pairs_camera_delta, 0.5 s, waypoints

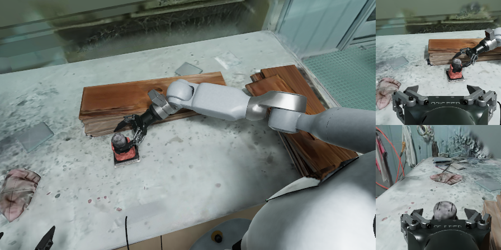R -263 58 788, -81 57 11, -45 -74 50, 89. L -326 213 429, -8 -35 93, 99 -10 5, 102. Camera 809, -1 -56 -83

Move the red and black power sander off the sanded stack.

R: position x=+2 y=-2 z=+3 rotation rx=+0.1 ry=+0.2 rz=+0.2 grip=-3
